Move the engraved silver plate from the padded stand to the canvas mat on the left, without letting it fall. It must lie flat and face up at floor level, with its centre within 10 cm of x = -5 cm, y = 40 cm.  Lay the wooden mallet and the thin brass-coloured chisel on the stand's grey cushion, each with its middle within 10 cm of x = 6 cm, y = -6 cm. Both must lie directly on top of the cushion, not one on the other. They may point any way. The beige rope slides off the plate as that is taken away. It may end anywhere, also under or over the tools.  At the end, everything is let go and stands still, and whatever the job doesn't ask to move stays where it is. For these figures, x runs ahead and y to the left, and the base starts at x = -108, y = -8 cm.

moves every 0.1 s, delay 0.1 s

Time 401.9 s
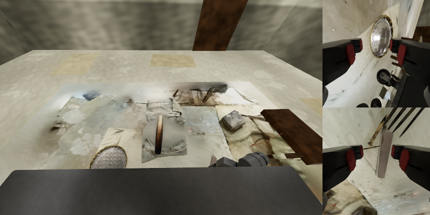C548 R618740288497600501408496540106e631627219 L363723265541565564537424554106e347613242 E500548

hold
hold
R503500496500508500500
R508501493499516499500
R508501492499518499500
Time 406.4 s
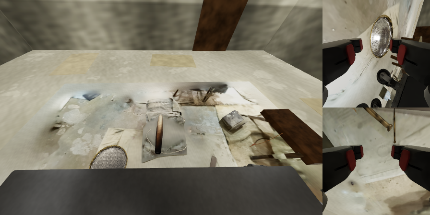C548 R633746266503600496540503591106e606630207 L363723265541565564537424554106e347613242 E500548

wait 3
R500501500
R499502501
R498502501
R498501501
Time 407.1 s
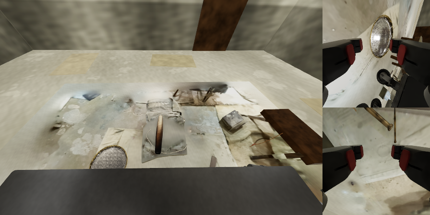C548 R633746265503600496541503591106e606630207 L363723265541565564537424554106e347613242 E500548

R497501502
R496501502
R498500501
Re505499498
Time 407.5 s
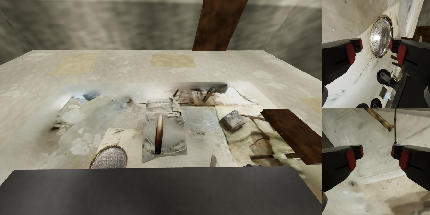C548 R633746265503600495541503591106e606630207 L363723265541565564537424554106e347613242 E500548

Re505499498
hold
hold
hold
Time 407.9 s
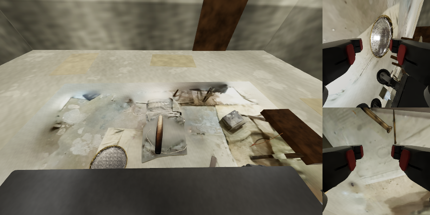C548 R632746266503600496541503591106e607629207 L363723265541565564537424554106e347613242 E500548

R498501498
R497501497
R495495498
R493490498
R495493498
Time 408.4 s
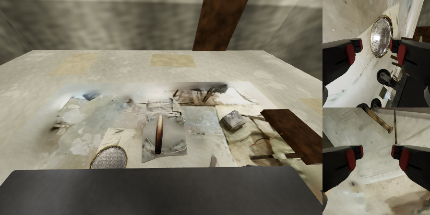C548 R631744265503600496541502591106e606629206 L363723265541565564537424554106e347613242 E500548

R494493498500501500500
R491491497500502500500e501497495
R493494497e504497495
R492497495500502500500
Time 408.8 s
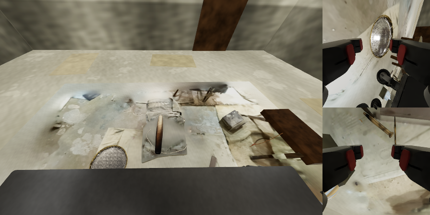C548 R627742265503600496542502591106e605628204 L363723265541565564537424554106e347613242 E500548

R490498493500504500500
R488499492500505500500
R488501493500505500500
R489502493500504500500e501496492
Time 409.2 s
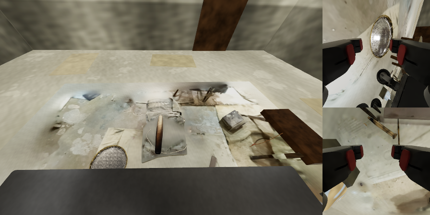C548 R623741261503600495548503588106e602627201 L363723265541565564537424554106e347613242 E500548

R489502494500504501500e504496492
R491501496
R495503497500502500500
R495506497500503500500
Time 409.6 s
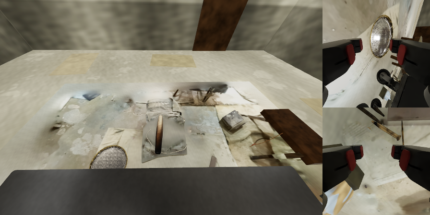C548 R620741259502600496552503586106e602625198 L363723265541565564537424554106e347613242 E500548

R500504497e511497495
R504501497e517497494
R506501497
R506497496
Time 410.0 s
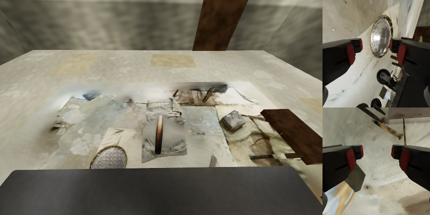C548 R621743258502600495553503585106e605624197 L363723265541565564537424554106e347613242 E500548

R506493495
R505489496
R503487498
R501490499
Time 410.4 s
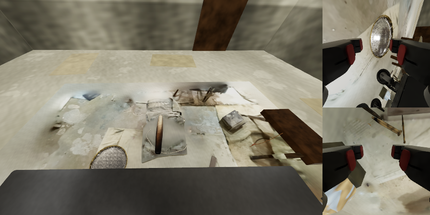C548 R623738257502600496554503584106e606623195 L363723265541565564537424554106e347613242 E500548

R501496499e507498498
Re506499498
hold
hold
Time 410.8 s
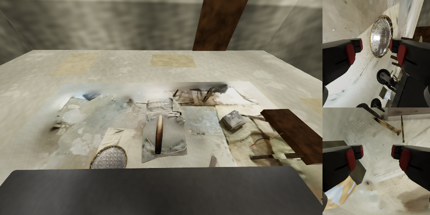C548 R623737256502600495553503585106e608623195 L363723265541565564537424554106e347613242 E500548

hold
R500501504501492501500
R501501509502484501500
R501500511502482501500
R500500510502482501500
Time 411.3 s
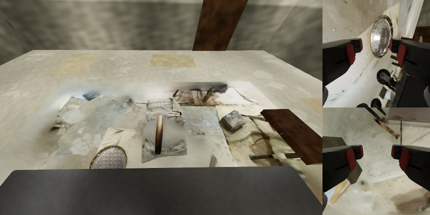C548 R623737259501600497541502591106e611622195 L363723265541565564537424554106e347613242 E500548

R501501510502481501500
R501501509502482501500e510500502
R501501509502482501500e508500503
R499501510502482502500
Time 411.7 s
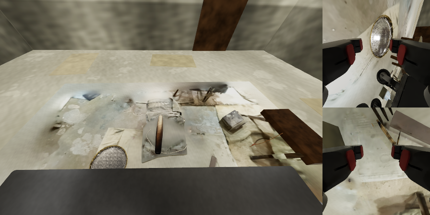C548 R623737263500600500514500599106e617621195 L363723265541565564537424554106e347613242 E500548

R500500510502482502500
R501500509502482501500
R501501509502482501500
R500501510502482501500e511500505
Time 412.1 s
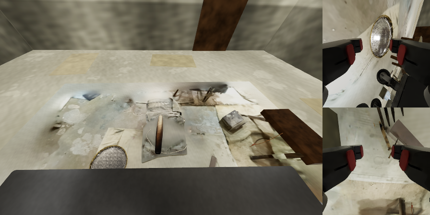C548 R623738267497600503484496599106e624620196 L363723265541565564537424554106e347613242 E500548

R500501510502482501500e510500506
R500501509502482501500
R500501509502482501500
R501501509502481501500
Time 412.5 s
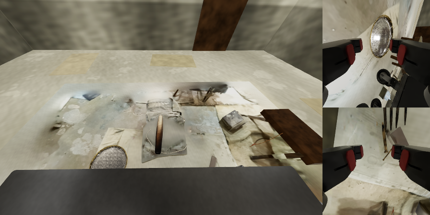C548 R623738270494600504461494592106e629619198 L363723265541565564537424554106e347613242 E500548

R501500510502481501500
R501500510502482501500e512500509
R500501510502482501500e510500509
R500501509502482501500
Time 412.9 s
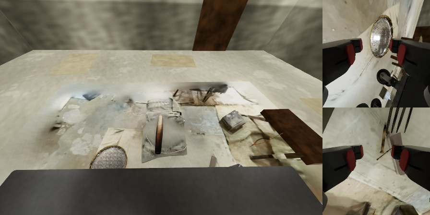C548 R623738274491599505434490575106e637618202 L363723265541565564537424554106e347613242 E500548

R500500509502482501500
R500500510501482501500
R500501510501483501500
R501501509502484501500
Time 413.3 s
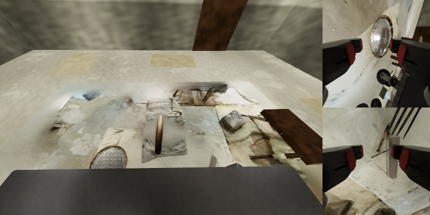C548 R623738279488599505417487554106e642617206 L363723265541565564537424554106e347613242 E500548

R501500505501489501500
R500500505501490501500e503501505
R500501506502488501500e503501506
R500501506501489501500
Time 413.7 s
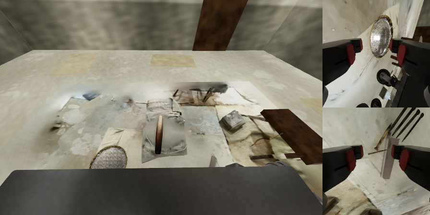C548 R623739281485599504409485538106e646616210 L363723265541565564537424554106e347613242 E500548

R500500503500494501500
R500501503501495501500
R500503503501493500500
R500503503501492500500
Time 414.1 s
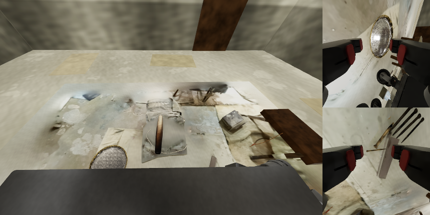C548 R623739283484599504406484529106e648616212 L363723265541565564537424554106e347613242 E500548

R500502503501493501500
R501503502501497501500
R501504501
R500505500500500501500
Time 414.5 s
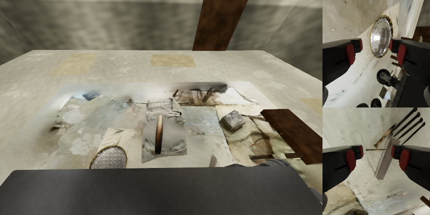C548 R624740284483598504404482523106e649615213 L363723265541565564537424554106e347613242 E500548

R499505500
R499505500500500501500
R500504501500500502500
R500505500
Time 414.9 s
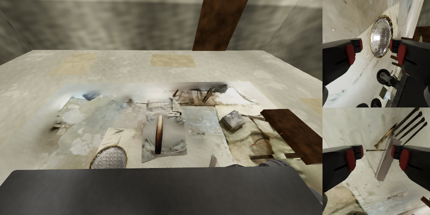C548 R623743283481598504405480523106e648615214 L363723265541565564537424554106e347613242 E500548

R499503500
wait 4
R498501501
R497502501
R498502501
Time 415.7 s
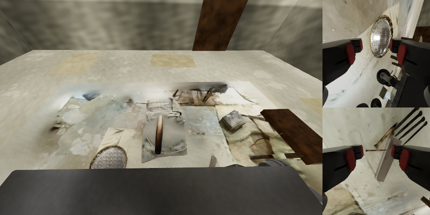C548 R623743284480598504405480522106e648616214 L363723265541565564537424554106e347613242 E500548

R497501501
R496501501
R496501501
R496500501
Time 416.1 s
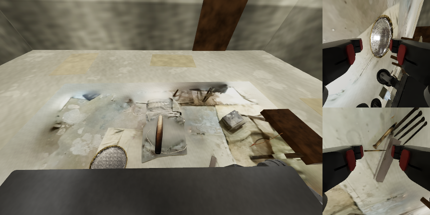C548 R622744284480598504405480522106e648616214 L363723265541565564537424554106e347613242 E500548

R496500501
R497501501
hold
hold
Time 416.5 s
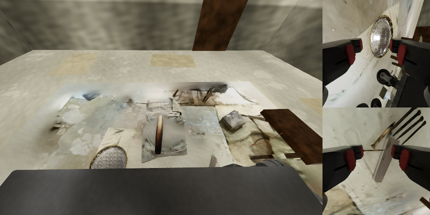C548 R621744285480598504405480522106e647617215 L363723265541565564537424554106e347613242 E500548

hold
hold
R499500500
hold
R498500500
R498500500
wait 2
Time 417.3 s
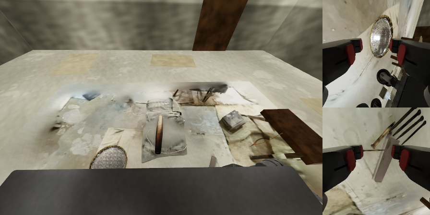C548 R620744285481598504404480522106e647617214 L363723265541565564537424554106e347613242 E500548

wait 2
R499499501501500502500
R499498501501500503500
R498493501502501505500
R497488500502502506500
R497489499501502505500
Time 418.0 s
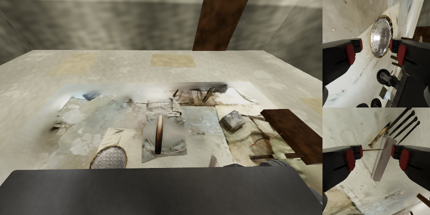C548 R619741285474596506407473524106e648615213 L363723265541565564537424554106e347613242 E500548

R497490499501504505500
R496488499502506505500
R496490500502506504500
R495494496502509505500
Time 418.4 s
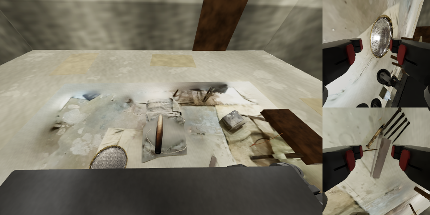C548 R617737285468594510411467530106e649612207 L363723265541565564537424554106e347613242 E500548

R495496494502512505500
R495497494501510504500
R495499495502510503500
R495500495502511503500e482498478
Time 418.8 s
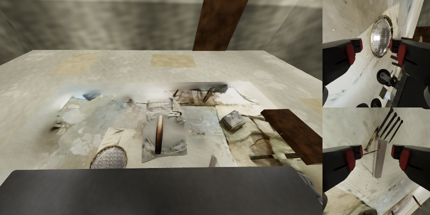C548 R615735283465592517417461540106e647610200 L363723265541565564537424554106e347613242 E500548

R495500495502510503500
R496501496501507502500
R499502498501507502500
R499504499501507502500
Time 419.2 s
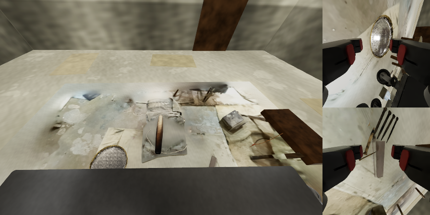C548 R613735282464590525426456551106e641609192 L363723265541565564537424554106e347613242 E500548

R501501499501504501500
R503500497
R504499498
R504499498
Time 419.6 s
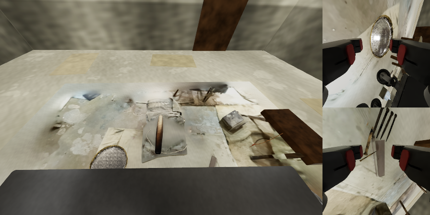C548 R613736281463589527429455554106e639609190 L363723265541565564537424554106e347613242 E500548

R504500498
R505495498
R505490498
R503494499
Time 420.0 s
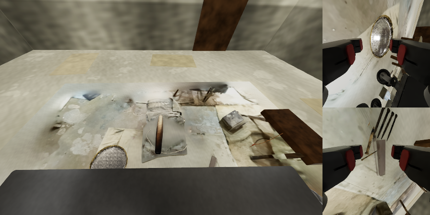C548 R615734280464589527429455554106e640608190 L363723265541565564537424554106e347613242 E500548

hold
hold
hold
R505503503498505498500
R509505507496509497500
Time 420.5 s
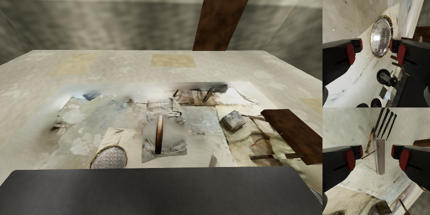C548 R617734280466590527430457556106e639608189 L363723265541565564537424554106e347613242 E500548

R509506508496509497500
R507506508497509497500
R509506508496510496500
R508506507496509496500
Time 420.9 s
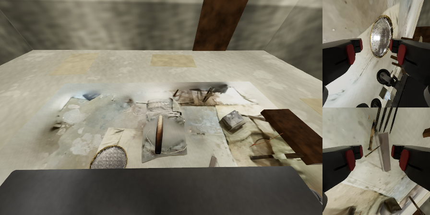C548 R621736283474593526437464568106e636612191 L363723265541565564537424554106e347613242 E500548

R508506508497508497500
R509506508496509497500
R508505508496509497500
R507506508496509496500e484515512
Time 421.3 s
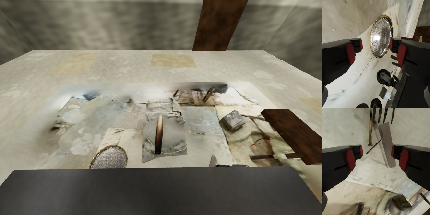C548 R624738287482596523445470578106e631617196 L363723265541565564537424554106e347613242 E500548

R509507509496510496500e483516514
R509506507497509497500
R504506505498505498500
R500507504498503499500
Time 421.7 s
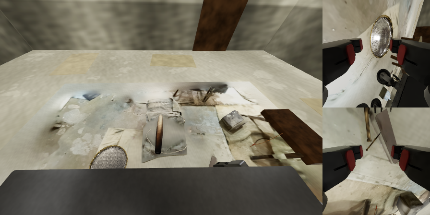C548 R627741290489597521453477585106e627622201 L363723265541565564537424554106e347613242 E500548

R499507504498503499500
R499508504498502499500
R499505505
R498501506
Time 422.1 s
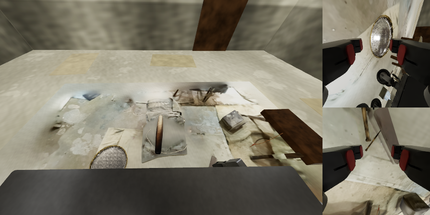C548 R627744291491598518455479587106e625625204 L363723265541565564537424554106e347613242 E500548

R498500506500499500500
R498501505
R498501507500496500500
R498500508500492500500
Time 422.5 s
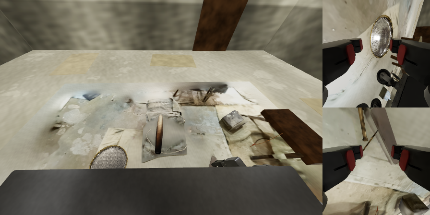C548 R625744294490598518454479586106e626626207 L363723265541565564537424554106e347613242 E500548

R498500508500491500500
R498500507500492500500
R497500507500491500500e504503510
R497500507500490500500e504502510
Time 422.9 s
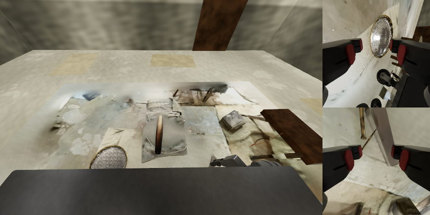C548 R625744296488598516443480580106e629626211 L363723265541565564537424554106e347613242 E500548

R496500506500489500500
R496500507500489500500
R496500506500489500500
R496500505501489500500
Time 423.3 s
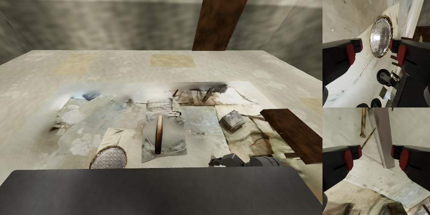C548 R623744298486598513431480570106e632626216 L363723265541565564537424554106e347613242 E500548

R496500505501489500500
R496500505500489500500
R500499501500494500500
R505498497
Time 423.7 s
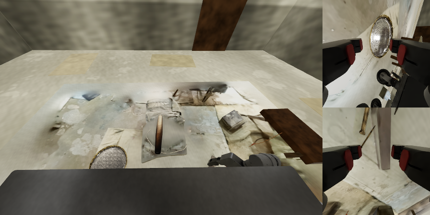C548 R622744300484598512422480559106e635626219 L363723265541565564537424554106e347613242 E500548

R506498497
R504494497499501498500
R502489499498503497500
R502487499497503497500
